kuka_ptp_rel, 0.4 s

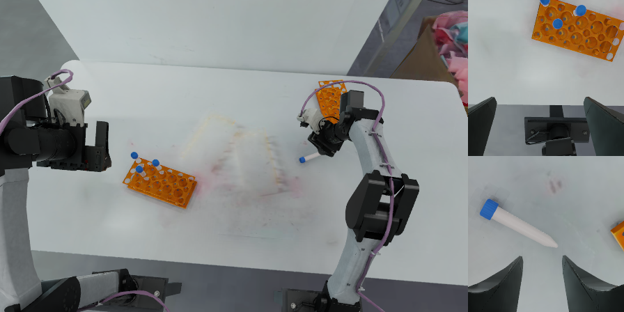R joints -4 130 111 -57 -17 -66, 487 -296 66, 26 27 -93, 88 -46 11, 40. L joints 11 85 111 -88 4 11, 270 326 322, 48 2 -88, 0 -100 -3, 87. Camera 48 -17 854, 43 3 -90, 8 -100 1

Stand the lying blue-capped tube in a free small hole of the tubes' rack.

R: PTP_REL {A1 3.87, A2 1.42, A3 1.95, A4 -4.62, A5 6.58, A6 -11.65}
R: GRIP(40.9)
